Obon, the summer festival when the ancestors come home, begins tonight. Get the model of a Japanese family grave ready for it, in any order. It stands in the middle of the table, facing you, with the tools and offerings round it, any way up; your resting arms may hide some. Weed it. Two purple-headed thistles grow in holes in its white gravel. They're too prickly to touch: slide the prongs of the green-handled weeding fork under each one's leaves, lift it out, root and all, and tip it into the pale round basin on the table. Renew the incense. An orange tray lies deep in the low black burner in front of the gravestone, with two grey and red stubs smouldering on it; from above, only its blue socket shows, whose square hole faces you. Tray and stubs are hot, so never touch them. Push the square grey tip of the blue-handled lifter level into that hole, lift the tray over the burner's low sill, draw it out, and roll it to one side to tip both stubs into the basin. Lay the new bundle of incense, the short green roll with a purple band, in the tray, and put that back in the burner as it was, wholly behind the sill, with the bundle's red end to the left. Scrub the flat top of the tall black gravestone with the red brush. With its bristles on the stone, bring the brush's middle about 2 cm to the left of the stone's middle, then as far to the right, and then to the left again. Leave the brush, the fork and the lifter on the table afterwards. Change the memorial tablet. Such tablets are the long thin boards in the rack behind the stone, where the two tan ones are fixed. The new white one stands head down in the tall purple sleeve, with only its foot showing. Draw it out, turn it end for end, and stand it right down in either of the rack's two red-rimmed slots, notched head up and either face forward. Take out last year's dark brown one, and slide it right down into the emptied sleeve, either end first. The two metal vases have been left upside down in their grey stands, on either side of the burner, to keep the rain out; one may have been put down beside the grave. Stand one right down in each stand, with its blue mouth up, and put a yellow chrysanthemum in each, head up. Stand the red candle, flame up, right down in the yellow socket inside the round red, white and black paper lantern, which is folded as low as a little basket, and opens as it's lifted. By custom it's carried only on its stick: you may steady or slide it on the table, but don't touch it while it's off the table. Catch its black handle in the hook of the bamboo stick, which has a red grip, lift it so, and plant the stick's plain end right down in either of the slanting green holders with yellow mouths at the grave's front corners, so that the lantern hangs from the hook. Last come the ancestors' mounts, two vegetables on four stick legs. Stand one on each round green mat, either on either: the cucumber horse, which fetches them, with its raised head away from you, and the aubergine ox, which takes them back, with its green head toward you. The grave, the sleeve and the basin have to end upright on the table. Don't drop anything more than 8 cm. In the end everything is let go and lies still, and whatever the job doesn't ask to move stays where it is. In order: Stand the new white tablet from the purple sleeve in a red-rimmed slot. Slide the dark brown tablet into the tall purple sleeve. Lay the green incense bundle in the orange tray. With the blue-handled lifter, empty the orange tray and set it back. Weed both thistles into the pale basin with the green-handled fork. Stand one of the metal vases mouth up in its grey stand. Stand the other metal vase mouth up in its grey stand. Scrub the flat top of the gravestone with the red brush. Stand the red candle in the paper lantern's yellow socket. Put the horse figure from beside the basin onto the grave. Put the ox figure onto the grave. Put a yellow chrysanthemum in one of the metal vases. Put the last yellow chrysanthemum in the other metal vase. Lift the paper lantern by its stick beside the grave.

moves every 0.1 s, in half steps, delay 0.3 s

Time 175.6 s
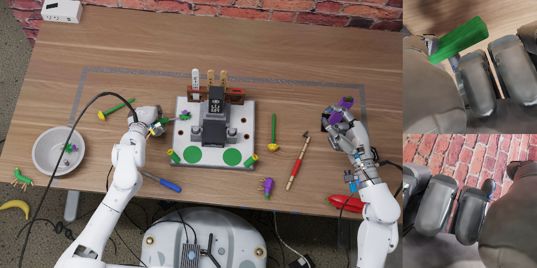C568 R585758369414475545464467413023e587779228 L467827394523597511463498593014e420784270

L498462502
L498454504
L498452504
L498468504
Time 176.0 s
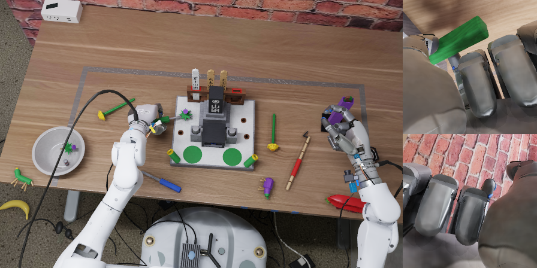C568 R585758369414475545464467413023e587779228 L467822394523597511463499593014e420783271

L498486504
L496498502
hold
hold
